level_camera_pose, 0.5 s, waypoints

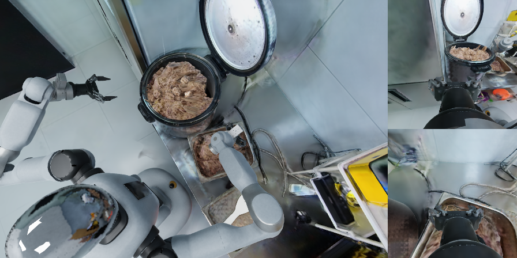R 259 1146 292, 46 82 34, 58 1 -82, 102. L -380 930 462, 76 56 34, 42 -2 -91, 102. Camera 1219, 0 96 27, 100 0 0
R565786323546582534558501418102 L405732365576556534542498409102

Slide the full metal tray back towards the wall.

R581786333551576540562500422102
